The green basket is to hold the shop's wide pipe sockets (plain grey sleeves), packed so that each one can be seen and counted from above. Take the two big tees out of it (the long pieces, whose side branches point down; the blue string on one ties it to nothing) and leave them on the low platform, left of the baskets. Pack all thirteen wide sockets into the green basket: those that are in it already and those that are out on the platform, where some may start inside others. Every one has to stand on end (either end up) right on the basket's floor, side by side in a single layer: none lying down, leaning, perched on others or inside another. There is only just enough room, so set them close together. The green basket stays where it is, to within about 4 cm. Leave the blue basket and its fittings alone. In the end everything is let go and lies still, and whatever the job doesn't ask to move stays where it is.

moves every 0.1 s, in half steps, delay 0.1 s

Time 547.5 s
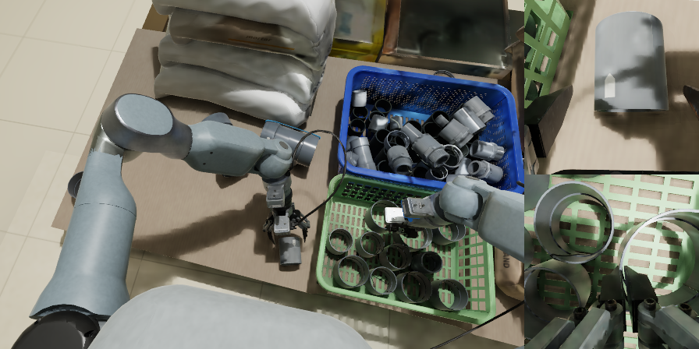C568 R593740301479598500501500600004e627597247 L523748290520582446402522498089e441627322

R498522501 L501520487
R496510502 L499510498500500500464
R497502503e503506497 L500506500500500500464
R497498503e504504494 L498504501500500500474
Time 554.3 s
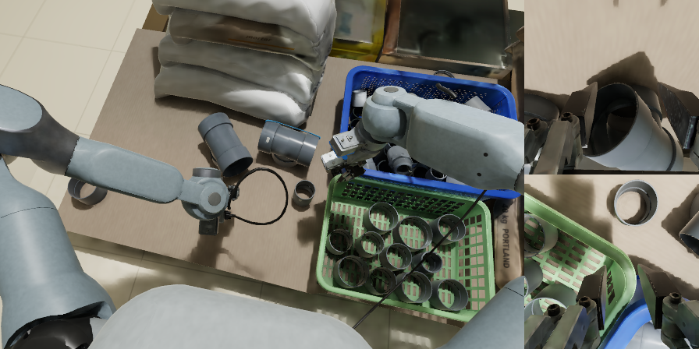C568 R549710332490599496460500592028e604588276 L471730329500593536400499503049e398606310

R402574541508482484500 L401496506469438493495
R441578525504490490500 L395498507470436491493
R460574512501494497500 L396498506472436485495
R487556505 L393500508473434483493
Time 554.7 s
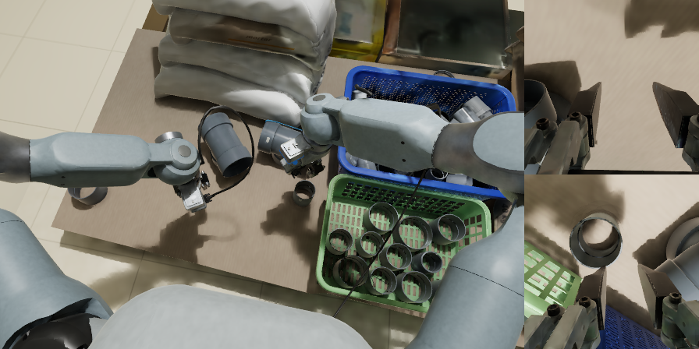C568 R533724339499600500450500587028e587595291 L451730327494599511409499459042e382607297

R491538499e500540506 L390500507474434480495
R496518500e509530501 L384500507477436477493
R492506497 L379500505481434475495
R496500500 L370502504485434474493
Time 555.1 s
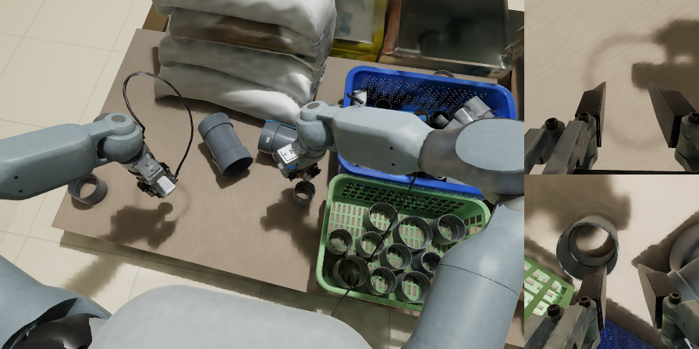C568 R532730339500600500450500587028e586602293 L429730327510599492437500422035e367610278

R496500500 L365502504488436470495
R496502500 L356504503490440472500
R496502500 L351506501492444475500
Re509514496 L350508497496454480500
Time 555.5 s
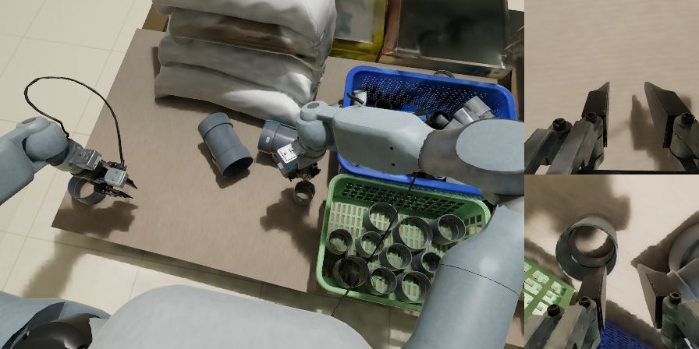C568 R532730339500600500450500587028e586602293 L404730327534594492476501403030e359613259

Re511516495 L347510496498464486500
L352510494498480494500
L357510494498492501500
L384506498
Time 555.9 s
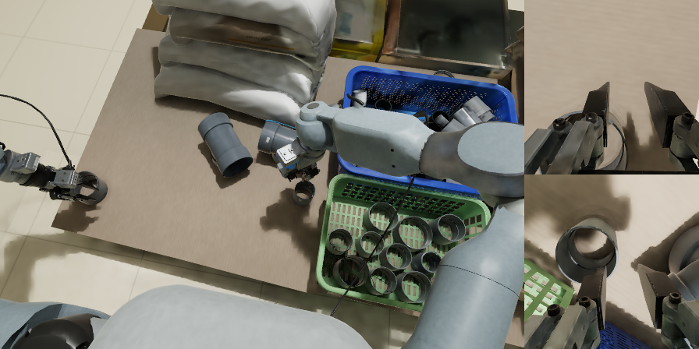C568 R531730339499600499450500587028e587604292 L376731326544590498495501400029e358614255

L402508498
L436508496
L457508496
Re509512496 L481504497
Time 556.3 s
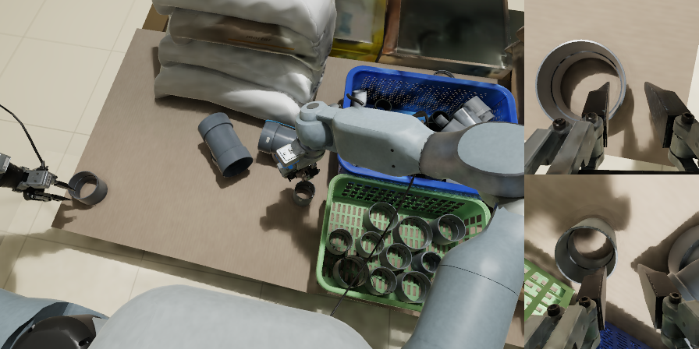C568 R531730339499600500450500587028e587604292 L360732326544590499496501400029e360614262

Re509510496 L492502497
hold
hold
hold
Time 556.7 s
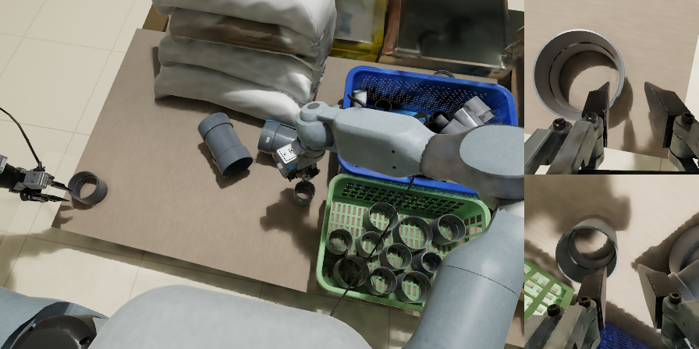C568 R531730339499600499450500587028e588605292 L358733326543590499496500400029e360614263

hold
R501508497 L504512500
R500516494 L507522501
R500536494 L512530502
R502552495 L513534501503500501500
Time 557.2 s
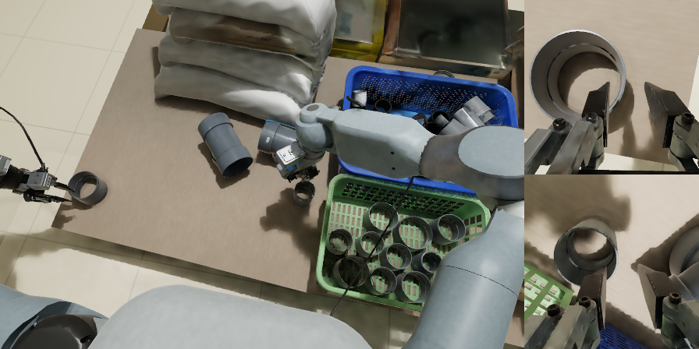C568 R531732339499600500450500587028e588607292 L360735326544590499496501400029e361614265

R501552493 L514534498
R502544495 L517534493
R501528497500502500492e504532498 L516524498497502499491e511500526
R501518497500502500492e507526497 L512516497497500499491e509498522
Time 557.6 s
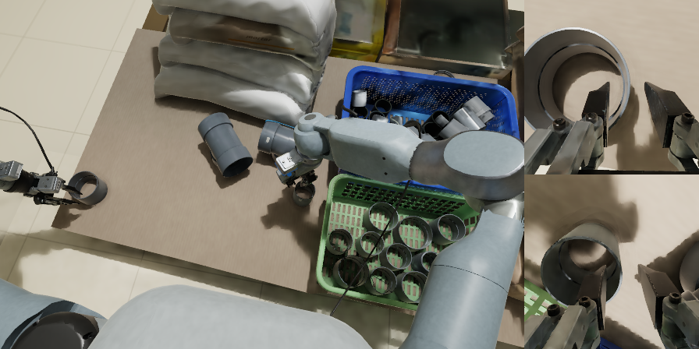C568 R531741339500600500450500587027e587612293 L362742326543590500496502400028e362615268

R497508497500500500474 L500508500500500500473
R500504500500500500478 L498504501500500500478
R500502500500500500488 L499500503501500502488
R500502500500500500495
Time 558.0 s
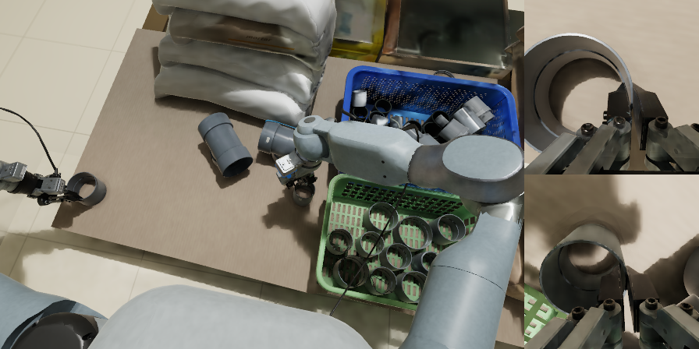C568 R531742338500600500451500587005e587615293 L363743326543590499496501400005e363615271

R499502498500500500495
R499502498500500500495
hold
R499490498 L501488502
R499478498 L500476500
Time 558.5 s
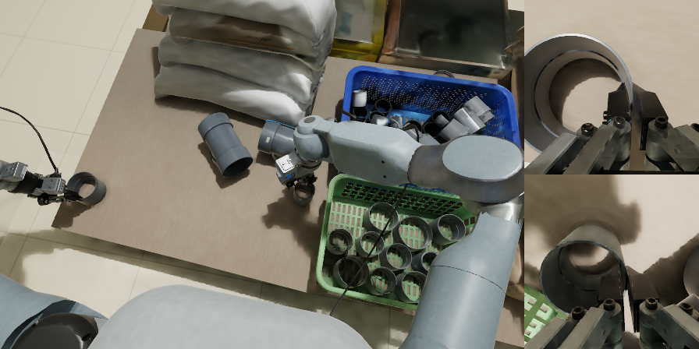C568 R531742338500600500451500587005e588614293 L363743326543590499496501400005e362615269

R502442499 L516448502
R502414504 L532424504
R508378503 L577410509505500496496
R514358496 L612408510507502495496
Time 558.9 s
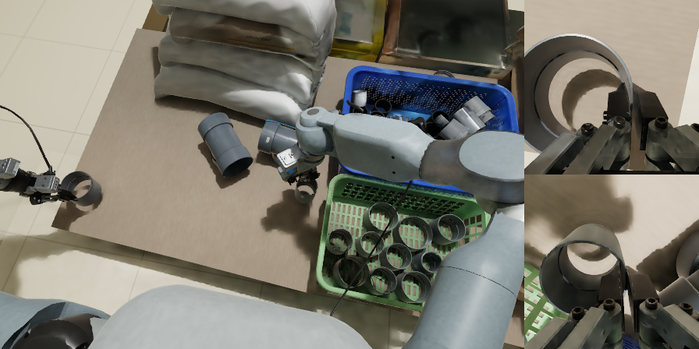C568 R532731338500600499451501587005e591607290 L365733323541591498497499400005e359613258

R534354488 L640414509506504493496
R547360478e561426438 L646424507505504496496
R575398462e576448421 L646436498504504498496
R594430455501496502495 L644444492504504498496
